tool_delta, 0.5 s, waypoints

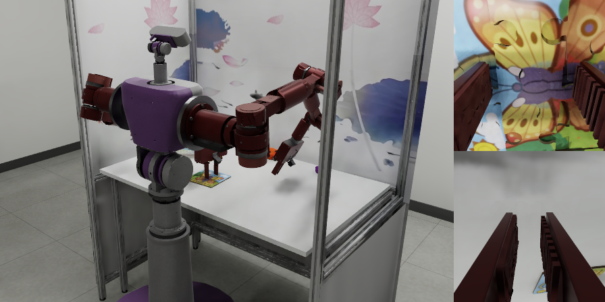R 212 789 1907, -44 89 10, -48 -14 -87, 12. L -69 819 1951, 0 100 0, -69 0 -73, 48. Camera 845, 0 34 94, 100 0 0

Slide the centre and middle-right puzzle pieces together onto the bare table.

R503497498500500500499 L505499501499499500501
